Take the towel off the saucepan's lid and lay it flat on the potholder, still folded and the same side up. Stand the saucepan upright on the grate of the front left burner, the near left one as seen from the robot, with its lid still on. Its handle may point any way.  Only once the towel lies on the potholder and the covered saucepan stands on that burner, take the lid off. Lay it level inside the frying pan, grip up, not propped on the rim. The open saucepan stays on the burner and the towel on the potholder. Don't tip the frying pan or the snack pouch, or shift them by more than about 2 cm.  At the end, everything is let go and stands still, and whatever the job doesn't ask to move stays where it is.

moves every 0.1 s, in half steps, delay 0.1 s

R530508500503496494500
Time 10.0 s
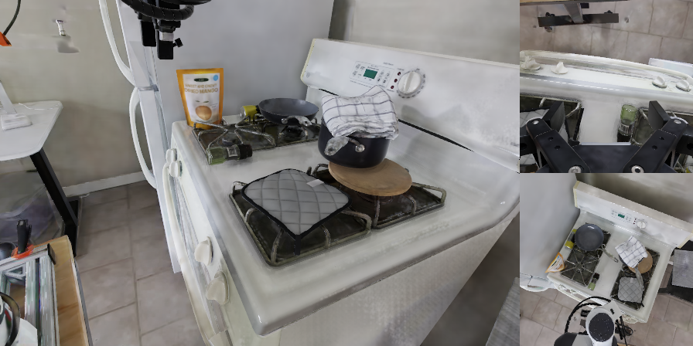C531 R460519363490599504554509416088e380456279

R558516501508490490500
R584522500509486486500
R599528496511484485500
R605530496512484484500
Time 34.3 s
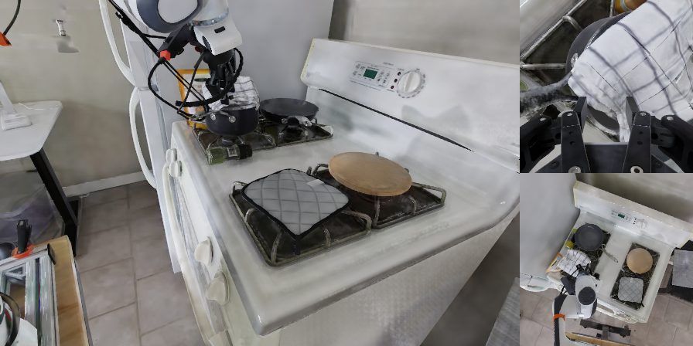C531 R482550424513588545474547416045e408453307

R500500494
R500500494
R500500494
R500500494
R500500494
R500500494
R499500496
R499500496
R499500496
R497500497
R497500497500498500460
R497500497500498500460
R497500497500498500460
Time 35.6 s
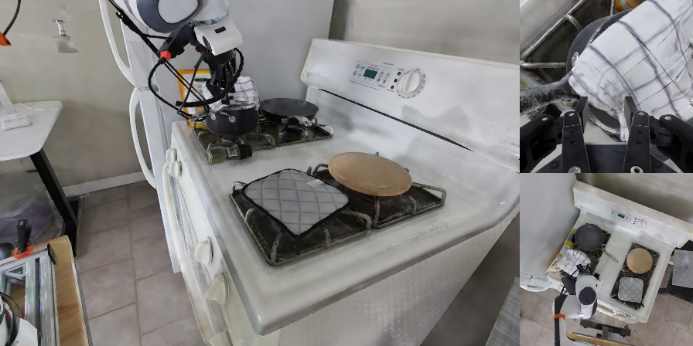C531 R483550423514588545473547416032e408453307

R497500500500498500467
R494502503500498500476
R494508503499498501486
R494506503499498501491
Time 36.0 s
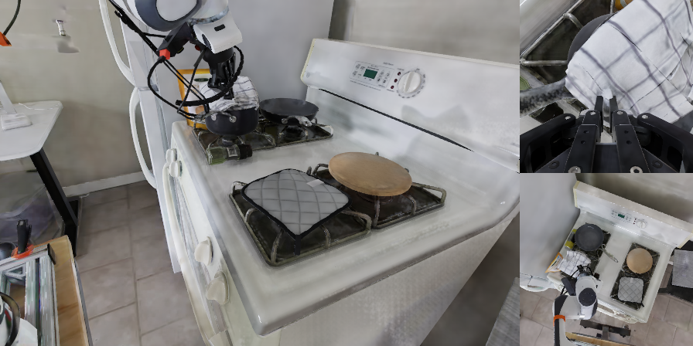C531 R483550423514588545474547416009e407453306

R496504504500498500491
R497474500500500500491
R499444496
R502416490
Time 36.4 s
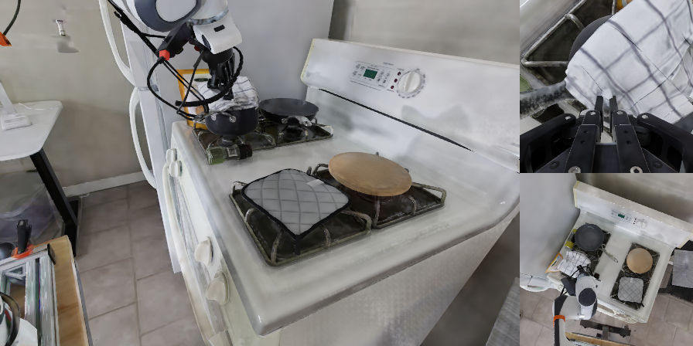C531 R482549423514588545474547416009e407453306

R505394485
R510378475
R513374469
R515368460
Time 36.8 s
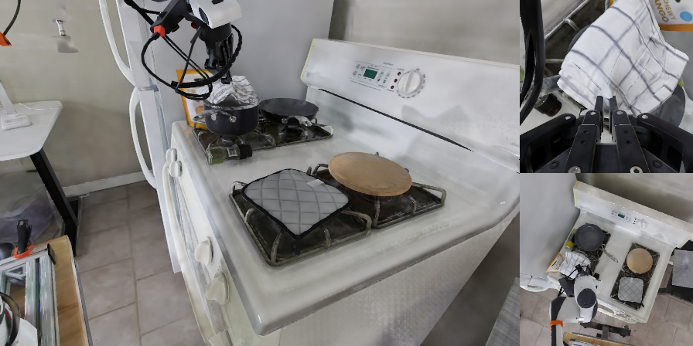C531 R482535421513588545475547415009e401452301

R518366451
R521364446
R521364443
R519400458
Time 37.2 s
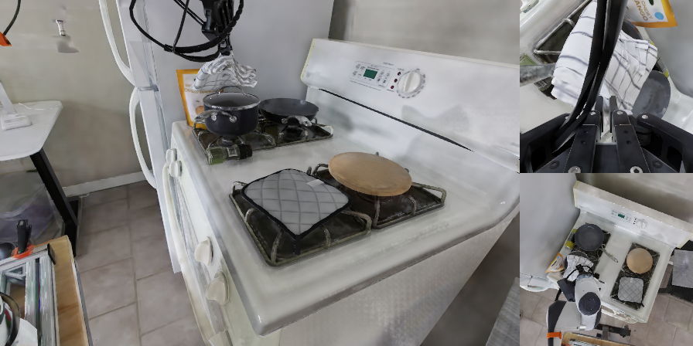C531 R483517414513588545474547416009e396452296

R514438474
R513470488
R513486494
R514490495
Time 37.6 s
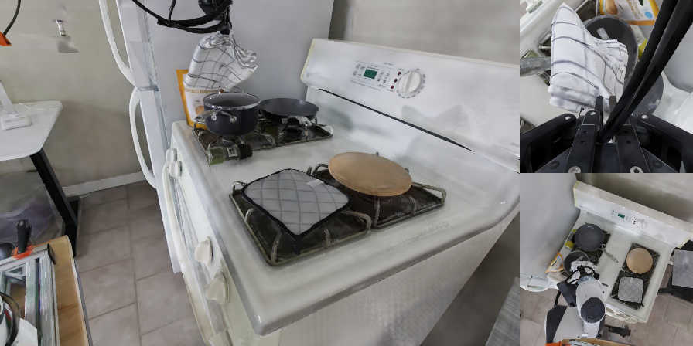C531 R483510412513588546474547416009e393452294

R516488496
R513488499
R508490500
R506494503
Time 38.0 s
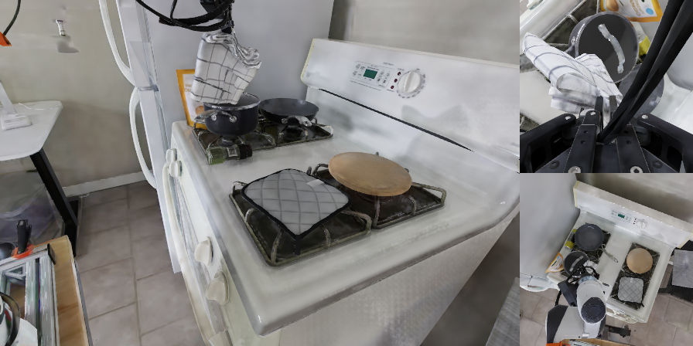C531 R485509411514588545474547416009e393452294

R503498503
hold
hold
hold
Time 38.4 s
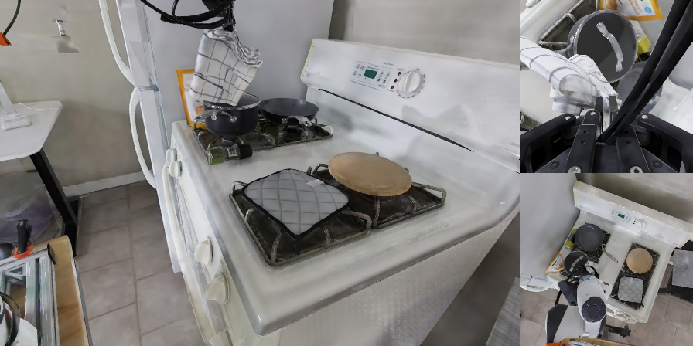C531 R485509411514588545474547416009e394452294

hold
hold
hold
hold
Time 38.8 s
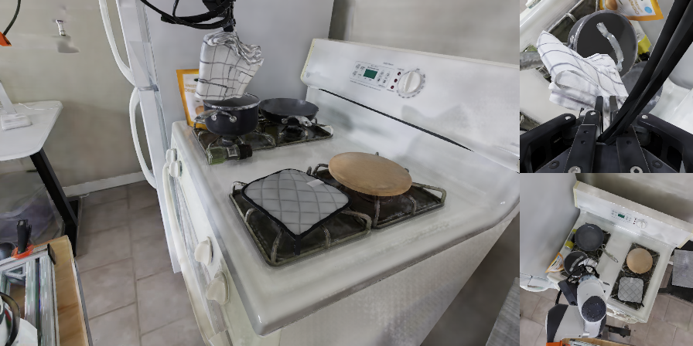C531 R485509411514588545474547416009e394452294

hold
hold
hold
hold
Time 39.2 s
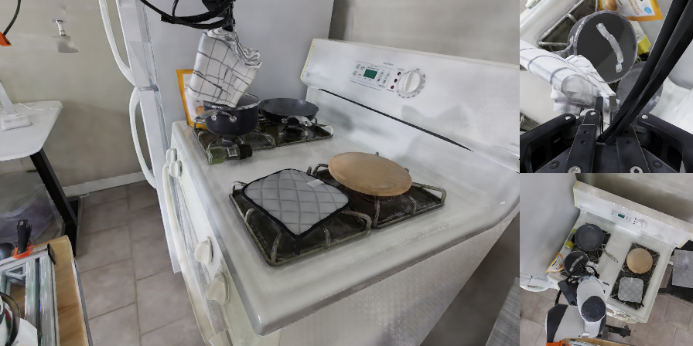C531 R485509411514588545474547416009e394452294

hold
hold
hold
hold
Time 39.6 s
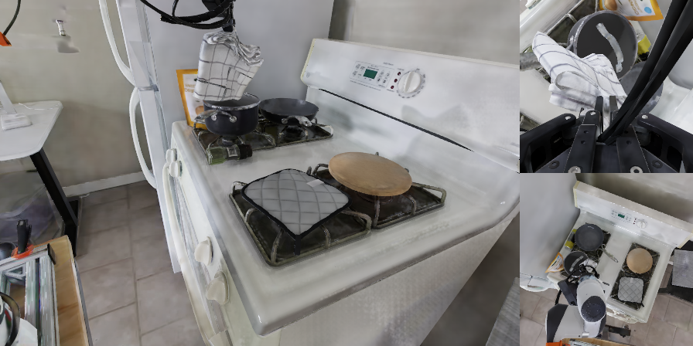C531 R485509411514588545474547416009e394452294

hold
hold
hold
hold
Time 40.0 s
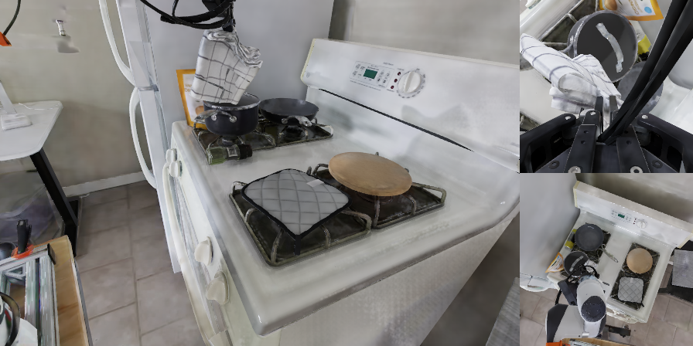C531 R485509411514588545474547416009e394452294

hold
hold
hold
hold
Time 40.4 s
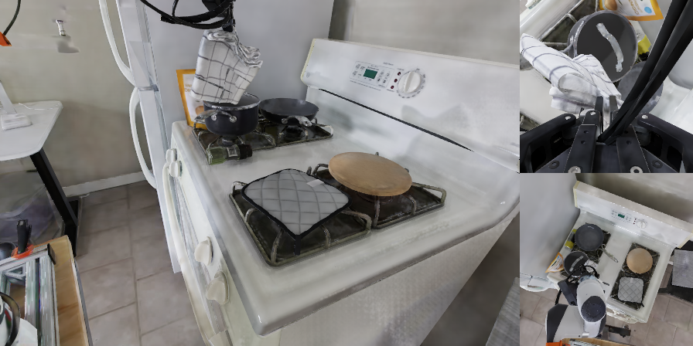C531 R485509411514588545474547416009e394452294

hold
hold
hold
hold
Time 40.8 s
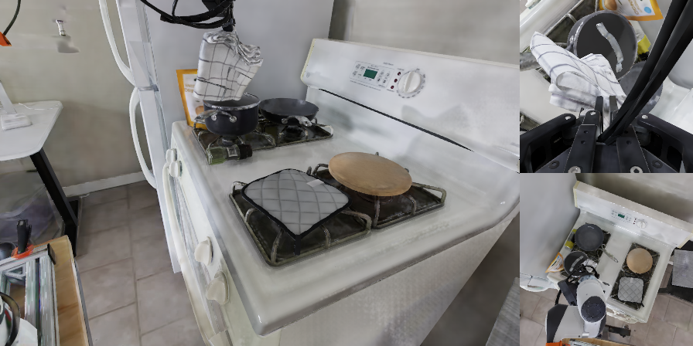C531 R485509411514588545474547416009e394452294

hold
hold
hold
hold
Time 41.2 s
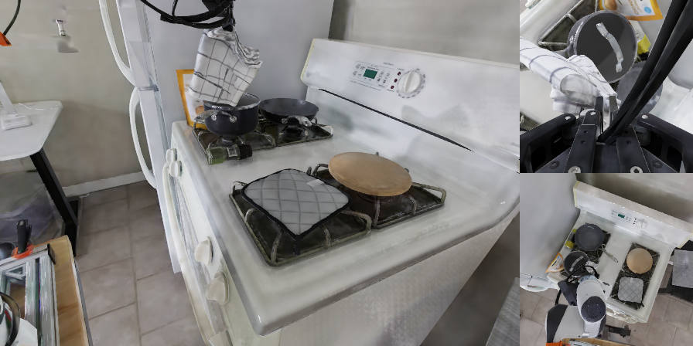C531 R485509411514588545474547416009e394452294

hold
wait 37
R512508475500496500491
R526514449500492500491
R536520427500488500491
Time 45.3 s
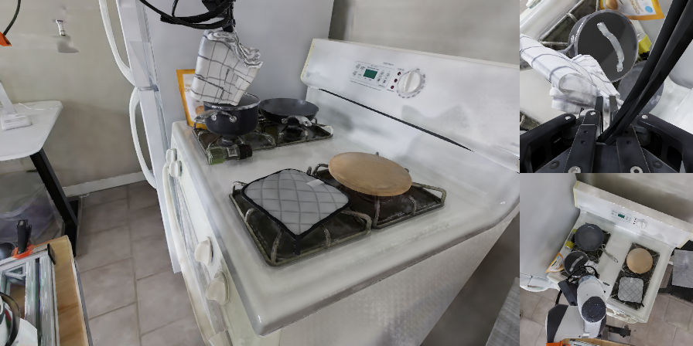C531 R486510409514588544474547415009e393452293

R541522414501486501491
R535524414503484503491
R529522416503484506491
R526522416503484506491
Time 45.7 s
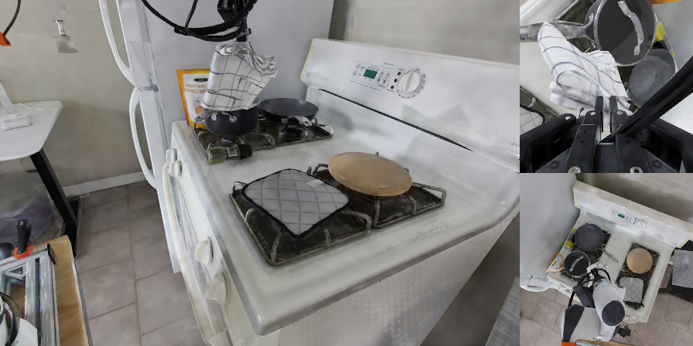C531 R495514396513589544479546414009e393452291

R525522418504482504491
R526522419504482504491
R526522419504482504491
R528522421503482503491
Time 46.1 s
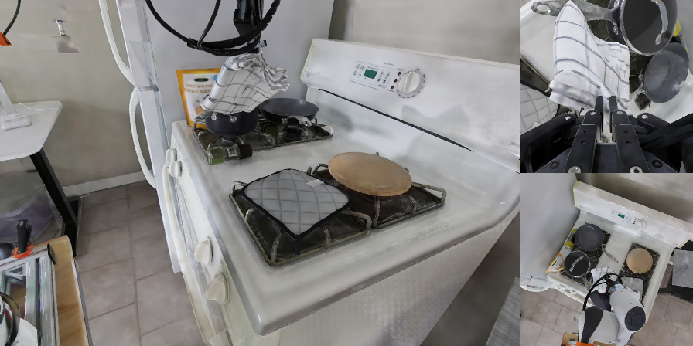C531 R501517382510589545484546413009e393452288

R528522423503482503491
R527528426504482504491
R527532429506482503491
R527536435506482503491
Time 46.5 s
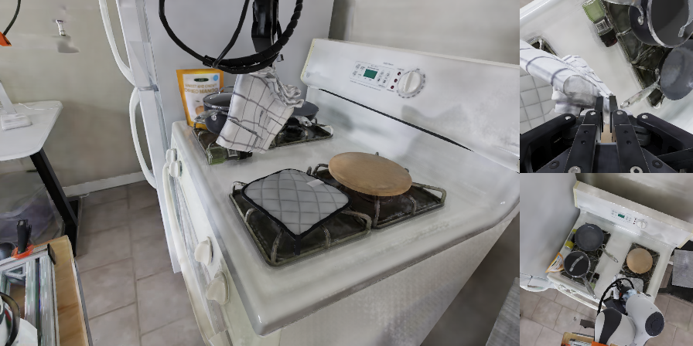C531 R506521371508589544489545411009e394452287

R520556454506486503491
R514576474504490504491
R509574492504492504491
R522572485
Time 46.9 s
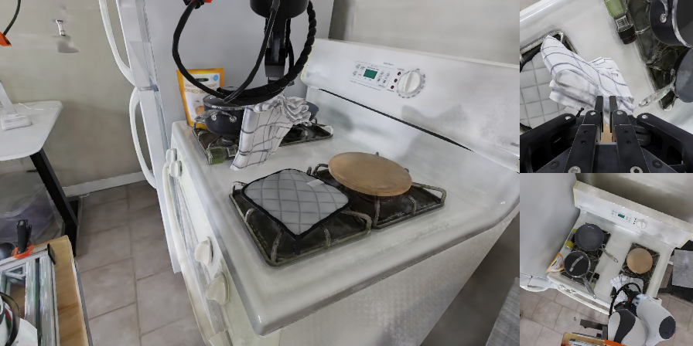C531 R508530362504589545492545411009e396452287

R537566472503496500491
R535546473
R544542462
R549538456501498499491
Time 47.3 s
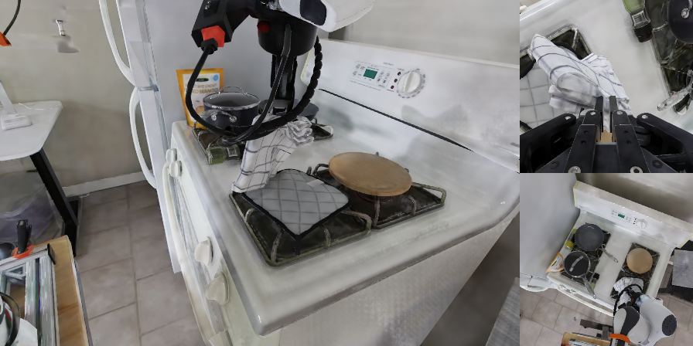C531 R511538357503590544493544411009e399452288

R544532462
R549542458500498500491
R553550457
R548544467499498499491
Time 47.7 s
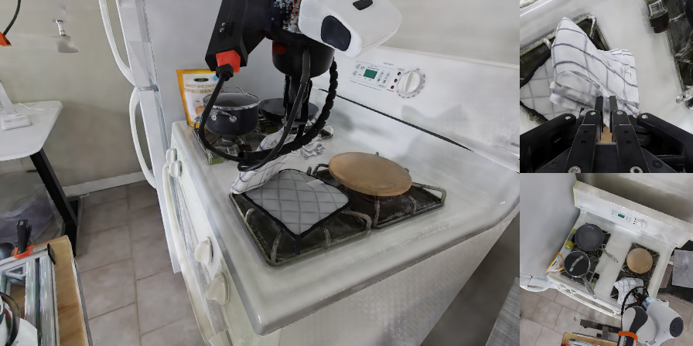C531 R516544348503590543492543410009e403452289

R551552467
R551560470499496499491
R546550477
R545558478499498499491
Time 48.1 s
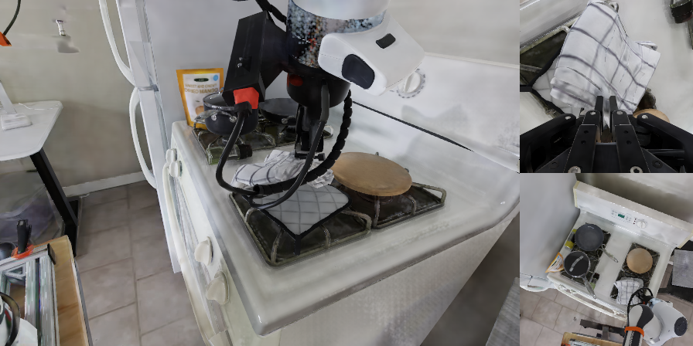C531 R521552342503591541492541409009e408452291

R542560481
R539560483
R532544490501498499491
R529540493
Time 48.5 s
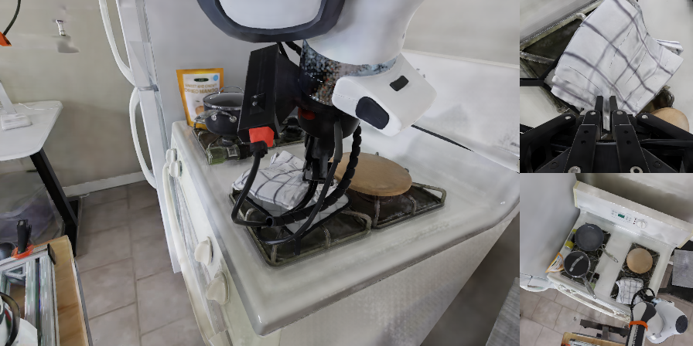C531 R524560338502592540492540409009e413453293

R527534497501498499491
R526532498
R524530500
R523528498500498497491
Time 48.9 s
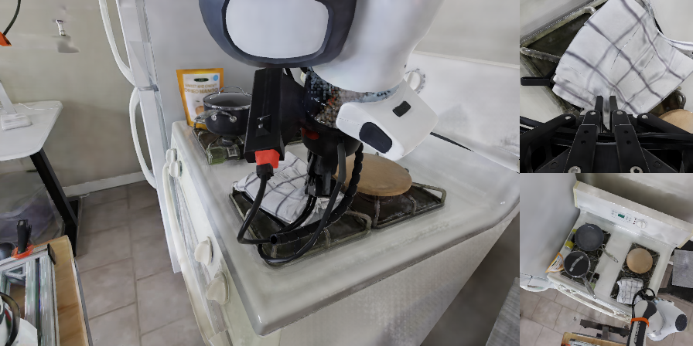C531 R525564337502592539492539408009e416453294

R523526498
R521524500
R521524500
R520522498
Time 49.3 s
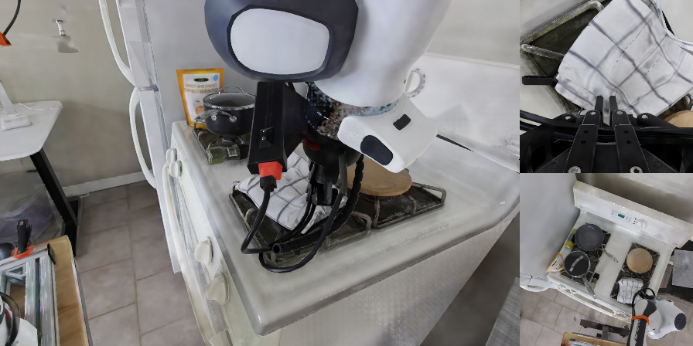C531 R526567336502592538492538408009e418454295

R518516499
R517512501
R517508504
R517506504
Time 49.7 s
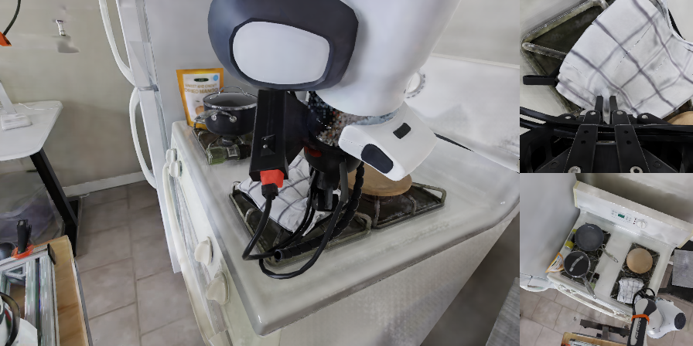C531 R526568336502592538492538408009e419454296

R517506504
R517506504
R515504502
R511504503
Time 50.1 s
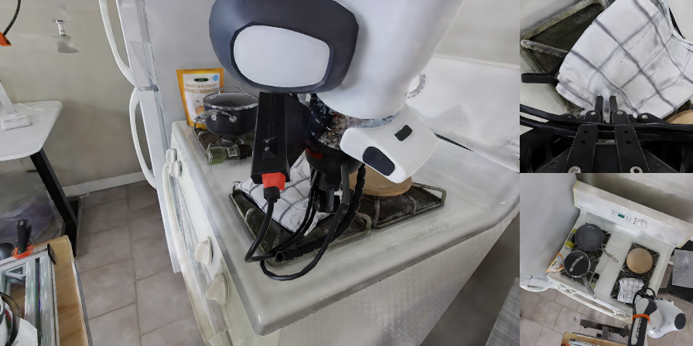C531 R527569336503592539493539408009e420454296

R508502503
R503500503
hold
R497498503
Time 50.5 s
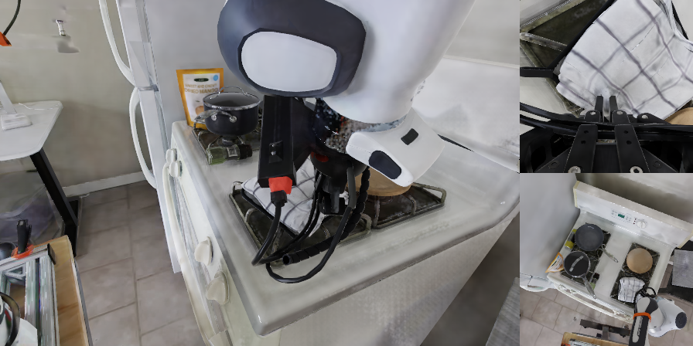C531 R528569336503592539493539408009e421455297

R497498503
hold
hold
hold
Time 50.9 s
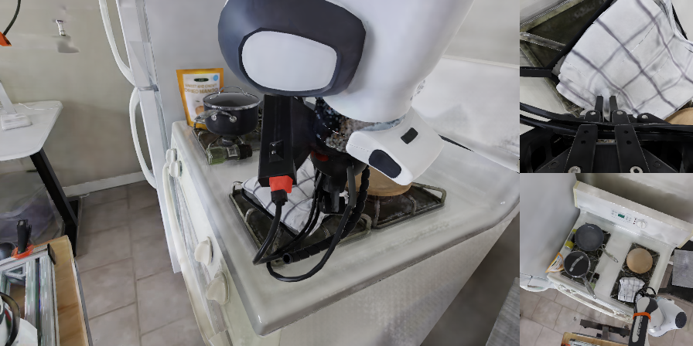C531 R528569336503592539494539408009e421455297

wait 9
R497498500499500501536
R497498500499500501536
R497498500499500501535
R497500497499500501526
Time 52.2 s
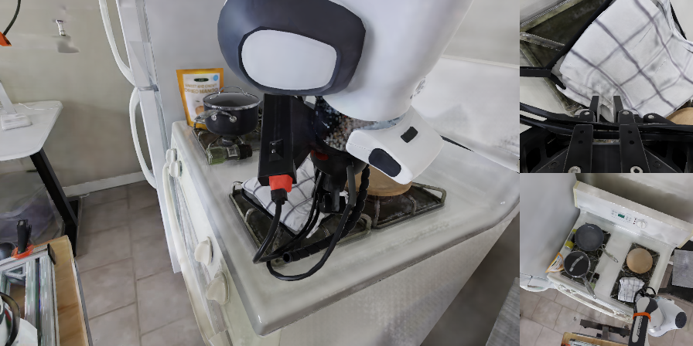C531 R528569337503592539493539408027e421455297

R497500497499500501517
R497500497499500501508
R496456484496498498500
R496412471492496494500
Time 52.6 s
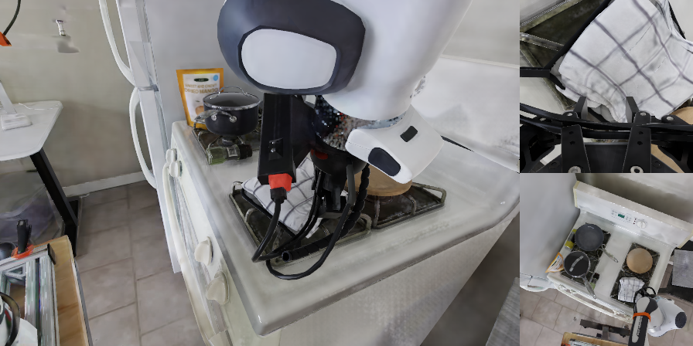C531 R528568336503592539493539408045e419454296

R492370480489494488500
R488344492489492485500
R475372523488492487500
R465408551489492488500
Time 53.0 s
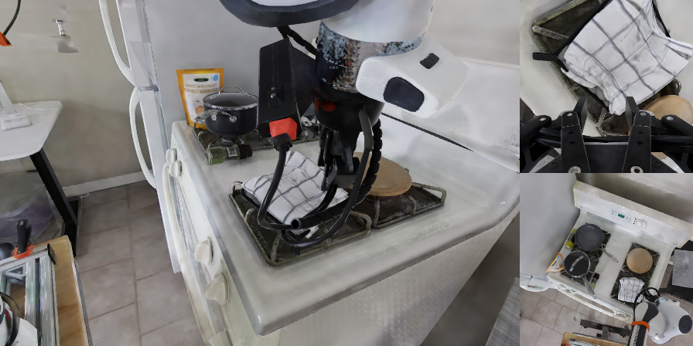C531 R528549335509594534499534406045e411453292

R461444570488492490500
R471478554490494495500
R471494557490496495500
R472500558489498494500
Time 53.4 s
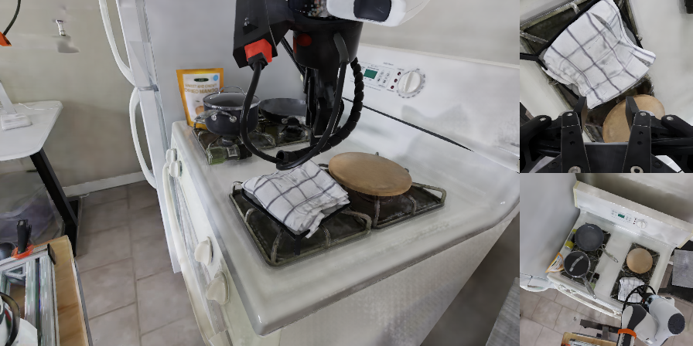C531 R523541345512594531503531405045e403452290

R468498572489496491500
R476498560492498491500
R476496563493496490500
R476496563493498490500
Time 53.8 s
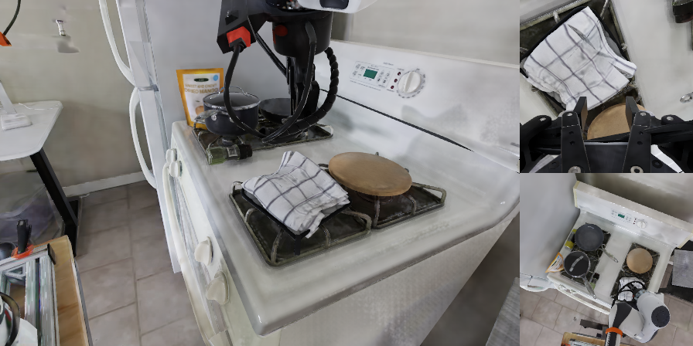C531 R518540356514595527505527404045e402452291

R473496574491496490500
R478498558492498491500
R477498564492496491500
R479496566493496490500
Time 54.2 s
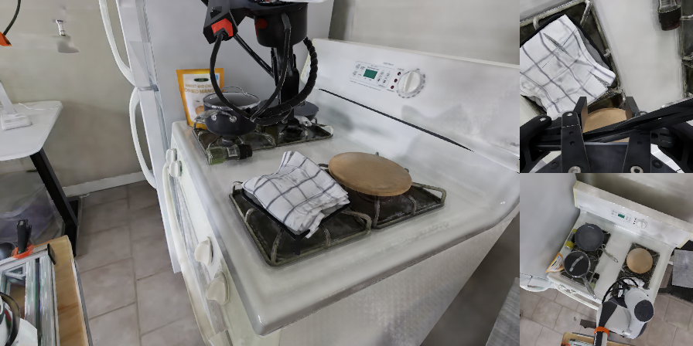C531 R513539366517596524508523403045e400452292

R475494577492496488500
R482496563495498491500
R481494566495498491500
R483492570492496491500
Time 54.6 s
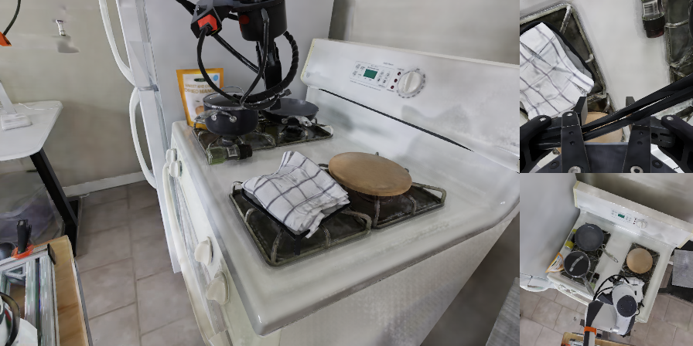C531 R509538375520595522510520403045e400452293

R481490583491496490500
R488494570493496493500
R488498576493496493500
R489500577493496493500
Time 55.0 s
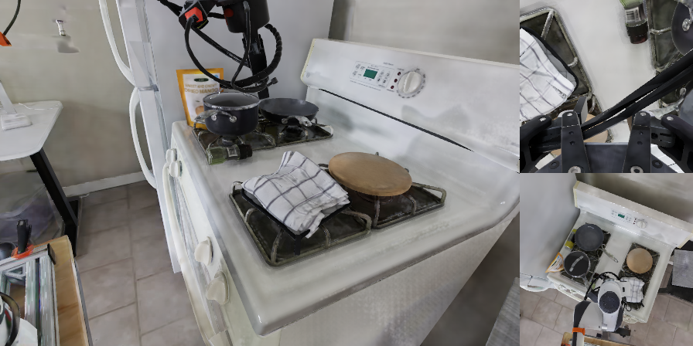C531 R503536386524595519512516402045e399452295

R486500589492496491500
R491502576495496494500
R489504580493496495500
R489506583492496494500
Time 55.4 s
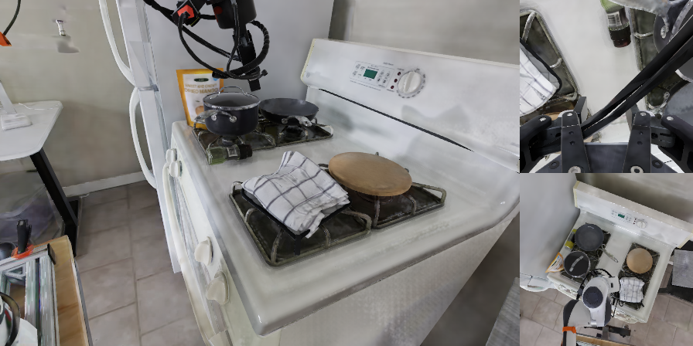C531 R499535396528594517514513402045e401452299

R484506593490496492500
R488508576492496497500
R484510577492496497500
R485512579490498498500
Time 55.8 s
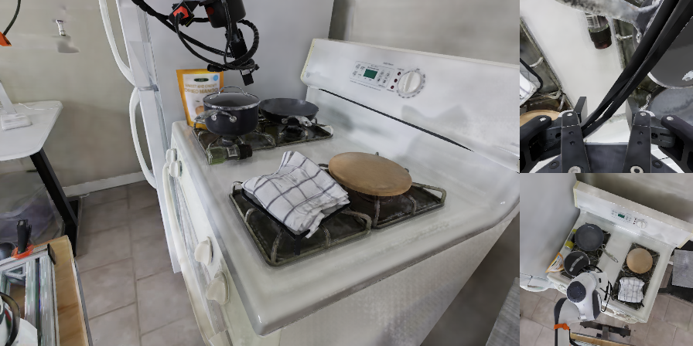C531 R495535407532594515517510402045e404453303

R479514590492498497500
R484514574492498500500
R484518577492498500500
R486520580490498498500
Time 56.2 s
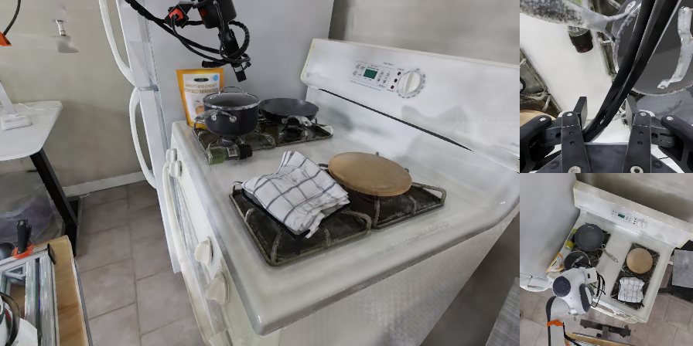C531 R491536418534593513518507402045e408454308

R482522587492498497500
R485520576493498498500
R487520569493498501500
R494518559493498501500
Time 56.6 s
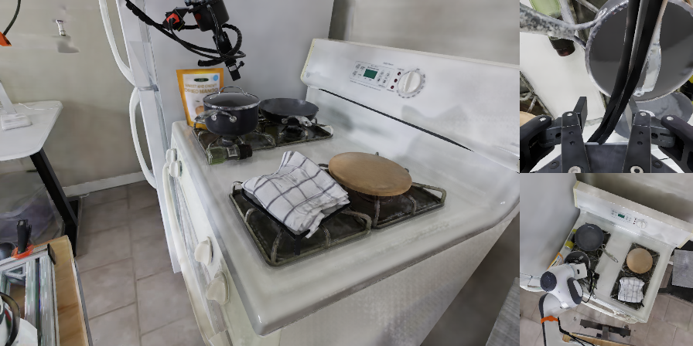C531 R487537427537592512519505402045e412455312

R495516554494498500500
R496516549494500500500
R495516542494500500500
R497514535493500501500
